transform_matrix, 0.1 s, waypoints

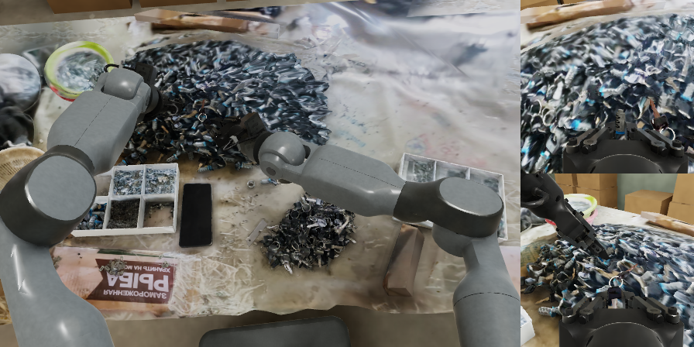R 726 137 81, 67 55 -50, 63 -77 -1, 21. L 787 207 91, 53 -25 -81, -42 -91 1, 14. Camera 127 61 931, 46 -5 -89, -11 -99 0
right matrix: 0.393 0.634 0.666 0.726 0.315 -0.773 0.550 0.137 0.864 -0.007 -0.504 0.081; gripper: 0.021
left matrix: 0.735 -0.421 0.531 0.787 -0.337 -0.907 -0.253 0.207 0.588 0.007 -0.809 0.091; gripper: 0.014

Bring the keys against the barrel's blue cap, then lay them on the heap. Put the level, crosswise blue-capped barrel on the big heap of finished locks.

right matrix: 0.395 0.633 0.666 0.726 0.315 -0.774 0.549 0.136 0.863 -0.008 -0.505 0.073; gripper: 0.000
left matrix: 0.735 -0.422 0.531 0.788 -0.338 -0.907 -0.253 0.207 0.589 0.006 -0.808 0.083; gripper: 0.000
